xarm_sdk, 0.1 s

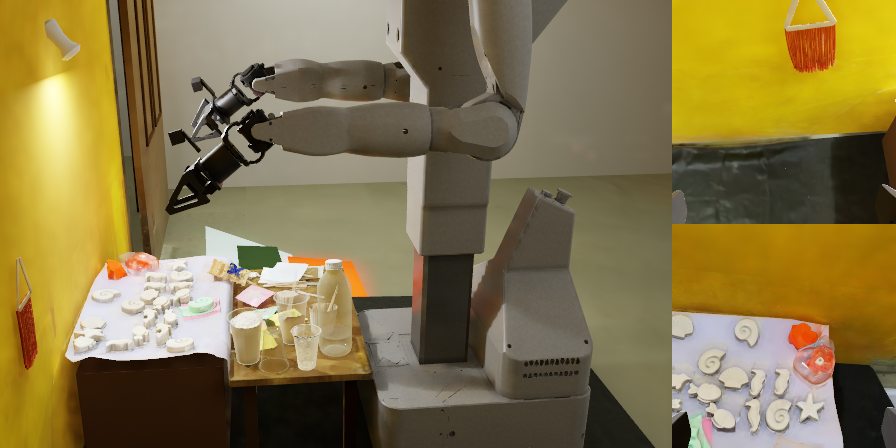R 596 -281 484, 78 -8 -62, 1 -99 14, 89. L 601 306 481, 78 11 -62, 0 -98 -17, 89. Base. Camera 450 1697 940, -10 -93 -34, -99 11 0
right.set_servo_cartesian([596.3, -280.8, 484.0, 167.2, -50.4, 10.7])
right.set_gripper_position(843)
left.set_servo_cartesian([601.0, 305.9, 481.0, -164.3, -49.9, -12.0])
left.set_gripper_position(844)
base.move(0.0, 0.0, 0.0)

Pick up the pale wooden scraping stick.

right.set_servo_cartesian([596.2, -280.8, 469.9, 167.3, -50.4, 10.7])
right.set_gripper_position(848)
left.set_servo_cartesian([601.0, 305.9, 467.2, -164.3, -49.9, -12.0])
left.set_gripper_position(843)
base.move(-0.2, -0.1, 0.0)
